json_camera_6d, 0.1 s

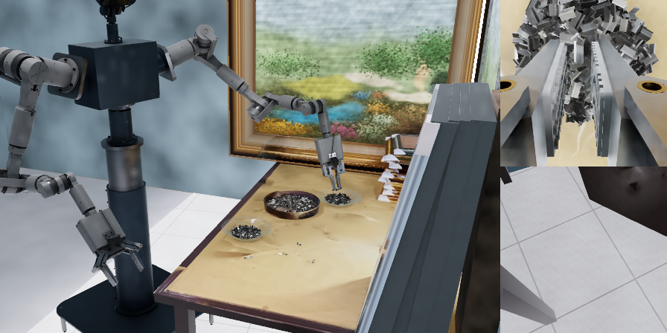R -325 298 1390, 56 80 -20, -66 28 -70, 80. L 340 73 2041, 21 95 22, -96 24 -12, 12. Base. Camera 847, 0 -94 -34
{"right": {"position": [-0.325, 0.298, 1.390], "rotation": [0.505, -0.526, -0.685, -0.655, 0.284, -0.700], "gripper": 0.080}, "left": {"position": [0.340, 0.073, 2.041], "rotation": [0.169, 0.183, -0.968, -0.962, 0.244, -0.122], "gripper": 0.012}, "base": [0.000, 0.000, 0.000]}

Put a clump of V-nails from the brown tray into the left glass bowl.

{"right": {"position": [-0.325, 0.298, 1.390], "rotation": [0.504, -0.525, -0.685, -0.655, 0.284, -0.700], "gripper": 0.080}, "left": {"position": [0.356, 0.087, 2.051], "rotation": [0.168, 0.170, -0.971, -0.958, 0.261, -0.120], "gripper": 0.008}, "base": [0.000, 0.000, 0.000]}
